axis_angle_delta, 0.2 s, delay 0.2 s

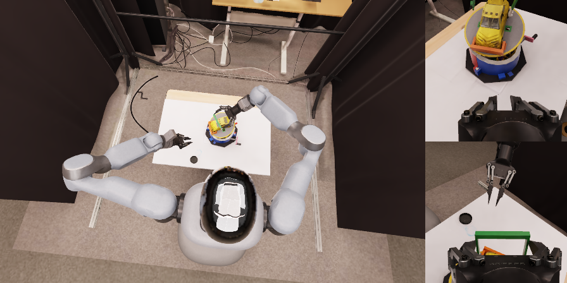R 506 50 253, -27 68 -68, 78 57 26, 88. L 398 203 161, 34 -54 -77, -85 -53 0, 23. Camera -1 42 1400, 31 2 -95, 10 -99 1

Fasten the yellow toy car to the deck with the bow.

right position: 0.5 -0.7 -2.7; rotation: 0.63 0.67 -0.39 1.1; gripper: 7.2
left gripper: 2.4
